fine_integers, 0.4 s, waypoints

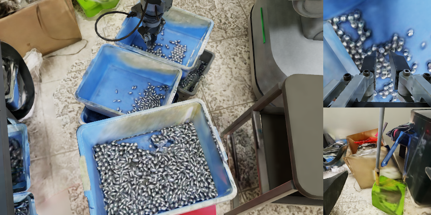R 412 -322 523, 92 27 -28, 28 -96 -2, 101. L 429 117 207, 6 -6 -100, -71 -71 0, 17. Camera 365 824 1121, 1 -46 -89, -100 -6 2
41168,-32207,52311,-23535,-3179,-17631,10140,42889,11661,20737,28744,-11885,1277,1674

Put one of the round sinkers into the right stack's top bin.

41168,-32207,52310,-23535,-3179,-17631,10140,43023,11740,19672,28742,-11930,1275,1716
